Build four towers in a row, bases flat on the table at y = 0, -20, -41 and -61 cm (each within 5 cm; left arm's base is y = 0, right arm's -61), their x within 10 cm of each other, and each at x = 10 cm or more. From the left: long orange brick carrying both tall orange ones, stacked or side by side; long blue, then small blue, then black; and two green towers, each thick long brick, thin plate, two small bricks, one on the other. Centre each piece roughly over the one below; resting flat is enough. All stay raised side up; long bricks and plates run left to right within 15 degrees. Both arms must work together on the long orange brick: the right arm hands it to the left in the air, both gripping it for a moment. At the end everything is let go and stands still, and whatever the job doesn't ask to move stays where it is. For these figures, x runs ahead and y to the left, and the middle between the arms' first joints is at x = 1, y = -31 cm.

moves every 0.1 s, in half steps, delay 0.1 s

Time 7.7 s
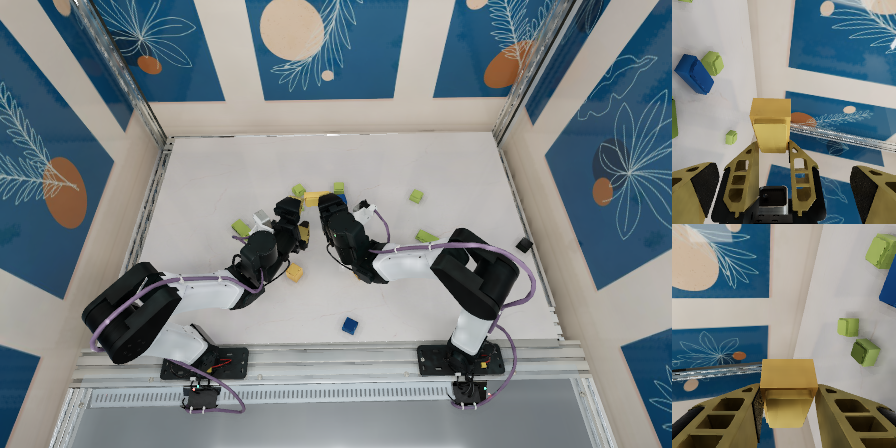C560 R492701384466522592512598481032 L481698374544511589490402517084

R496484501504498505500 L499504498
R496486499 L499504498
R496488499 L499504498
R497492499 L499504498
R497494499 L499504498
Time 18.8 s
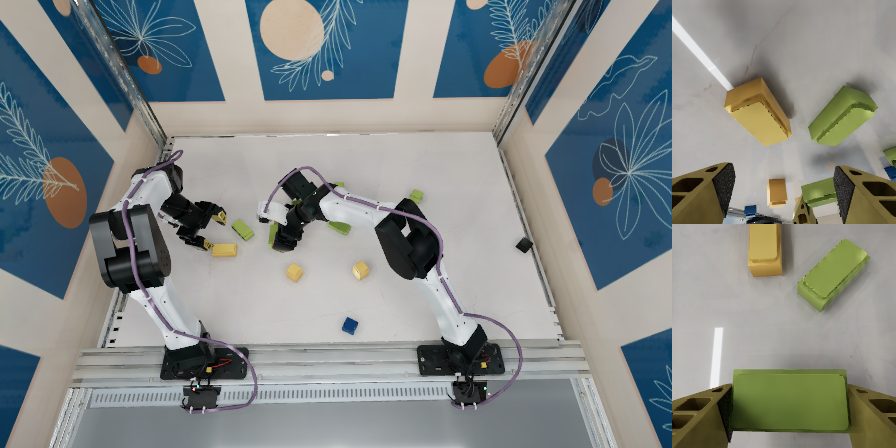C560 R457731373437578496500505600063 L420726370539592500533486593064

R685444501499568475500 L511464530554596519507
R693448507503576476500 L509464535555596521510
R690446512508578479500 L510464539555598521507
R688448512511580482500 L509462541555598523509
R688450512516580484500 L509462543555598523506
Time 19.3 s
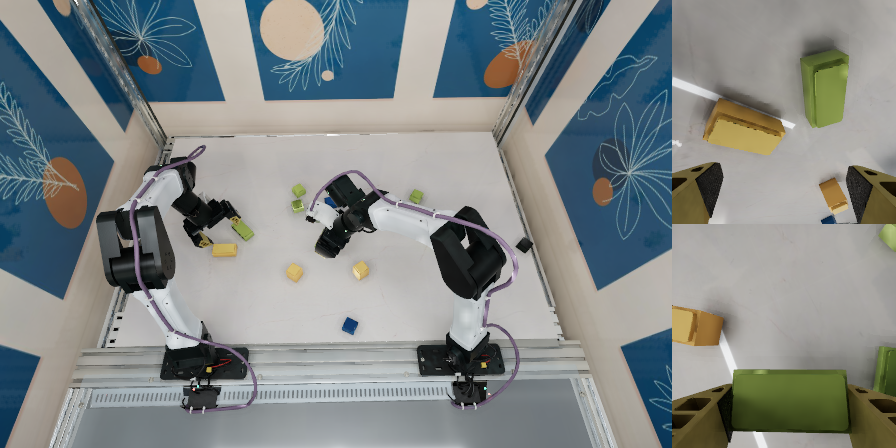C560 R495726367453588512542510590063 L425726372532595500581473552081

R692454509517580486500 L510460545553598523500
R693456507519580488500 L510460545551600524500
R695458506522580491500 L511460547549600522500
R697462501525580492500 L511458547549600522500
R697468499525578494500 L511464547547600523500
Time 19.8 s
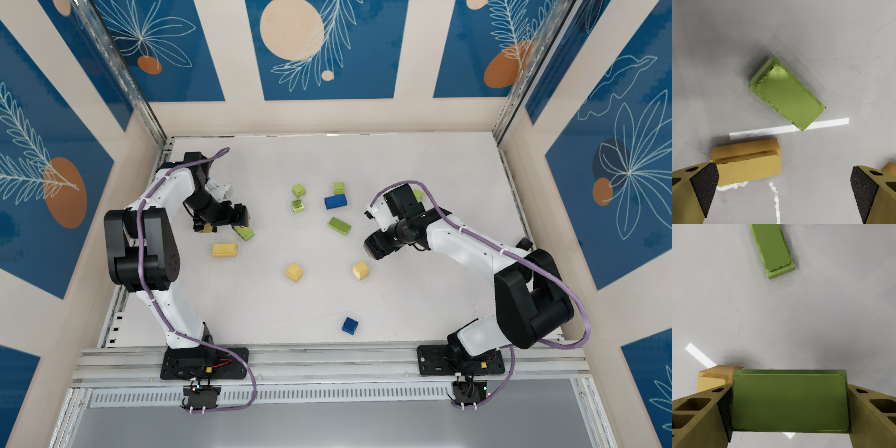C560 R528722365468589532577505564063 L427726375525597503597475500085

R696472497529576497500 L510470545545598524500
R688500498531572499500 L509490543541588523500
R681528496534566500500 L509508541536578520500
R641552502531550499500 L504526534530560516500
R604558511531536499500 L503542524521544512500
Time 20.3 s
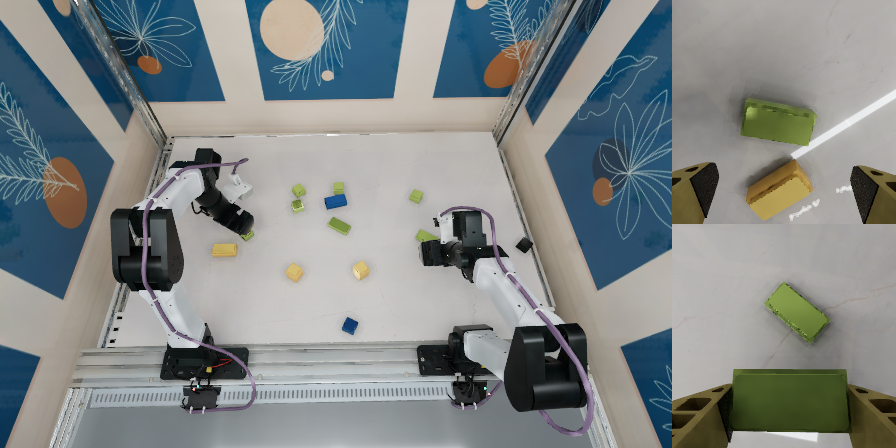C560 R566726361490585552599502517063 L430726380517598510584490447085

R551528528530514497500 L500534519515528508500
R525506538528502495500 L500522521512518505500
R514478544527496492500 L502508520511514503500
R511470536522496491500 L503502516511510501500
R510472526517496493500 L504502511508508500500
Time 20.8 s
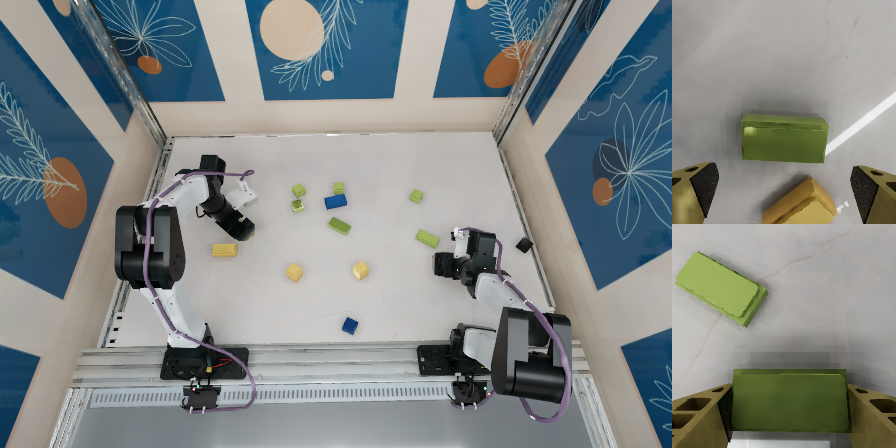C560 R579739359497581559600504500063 L430732382515598513575498434085

R510478518512498492500 L502502508506508500500
R509480514510498493500 L502498508506508500500
R508482512510498493500 L504498507506506500500
R507484510508500493500 L504498505504506501500
R509486508506500494500 L504498505
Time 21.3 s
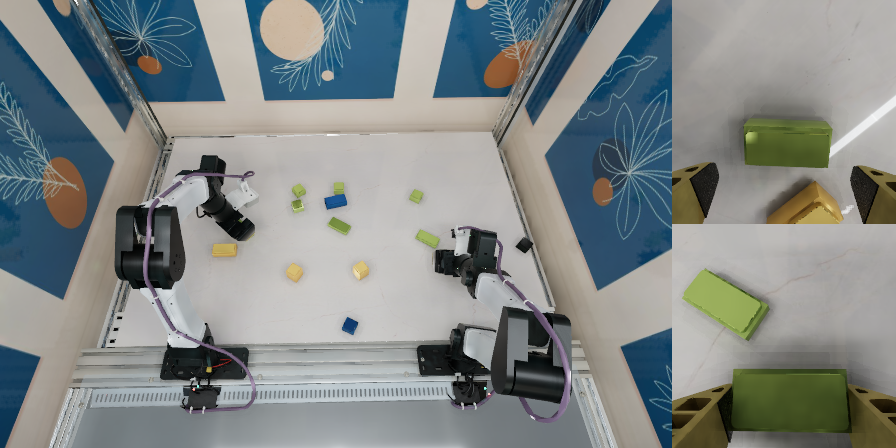C560 R579737361497579562600503501063 L430733382515598515573499432085

R508488504505502494500 L501496504
R508492504 L501496504
R507496502 L501496502
R504500501
hold
